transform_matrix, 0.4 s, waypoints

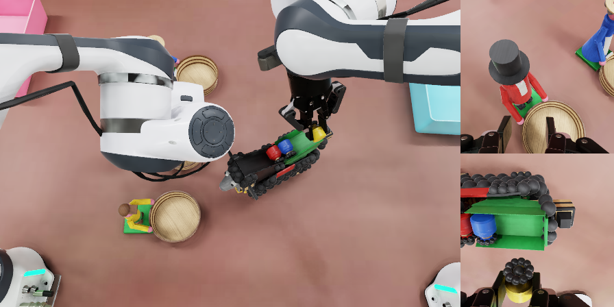R 306 -154 242, -38 -26 -89, 49 -87 4, 29. L 315 179 192, 37 41 -83, 74 -67 0, 36. Camera -4 -1 896, 36 3 -93, 3 -100 -2
right matrix: 0.785 0.493 -0.376 0.306 0.422 -0.869 -0.258 -0.154 -0.454 0.044 -0.890 0.242; gripper: 0.029
left matrix: 0.563 0.739 0.370 0.315 0.616 -0.674 0.409 0.179 0.552 -0.002 -0.834 0.192; gripper: 0.036

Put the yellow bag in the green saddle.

right matrix: 0.746 0.513 -0.424 0.318 0.446 -0.858 -0.255 -0.144 -0.495 0.001 -0.869 0.222; gripper: 0.000
left matrix: 0.568 0.731 0.379 0.315 0.610 -0.683 0.403 0.179 0.553 0.002 -0.833 0.192
